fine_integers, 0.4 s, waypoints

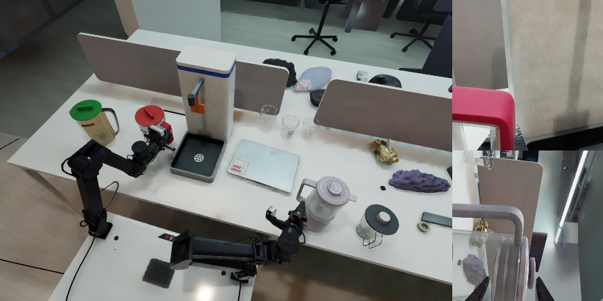R 212 -456 247, 98 -21 0, 2 8 100, 37. L 471 169 173, 97 -24 7, -24 -97 -4, 12. Camera -210 -290 1056, 58 15 -80, 27 -96 1
21222,-45571,24741,12467,10956,9907,3683,47088,16881,17322,20295,-2857,21797,1209

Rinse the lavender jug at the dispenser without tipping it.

26445,-46843,24795,12479,10808,9846,3556,47151,16980,17404,20260,-2807,21869,3616
